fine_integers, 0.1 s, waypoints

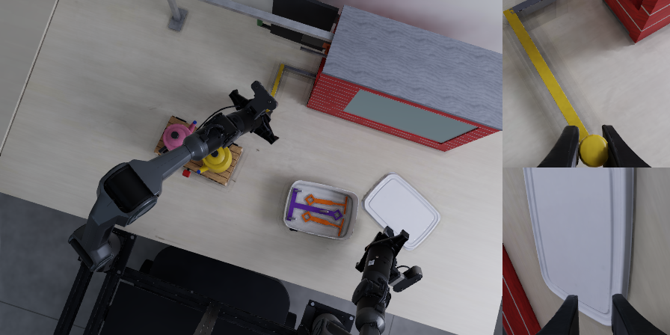R 270 -358 71, 67 -14 -72, -66 32 -68, 21. L 468 31 68, 54 -31 -79, -50 -87 0, 16. Camera 180 -35 1232, 12 4 -99, 34 -94 0
26981,-35767,7143,-14051,20897,-7241,2125,46772,3113,6809,27257,-7255,9417,1629

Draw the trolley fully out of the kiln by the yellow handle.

26090,-36274,9517,-18207,19331,-8027,2236,46662,10991,6615,27558,-6555,9420,802
